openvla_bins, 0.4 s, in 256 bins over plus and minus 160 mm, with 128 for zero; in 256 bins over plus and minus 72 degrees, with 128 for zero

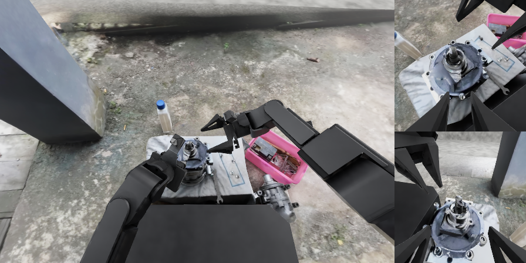R 32 26 571, -93 33 16, -22 -85 48, 76. L -54 93 527, 34 -11 93, 85 47 -25, 28. Base. Camera 934, 1 -50 -87

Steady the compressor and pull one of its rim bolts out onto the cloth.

125 130 128 127 127 128 192 129 128 126 129 128 128 72 128 128 128
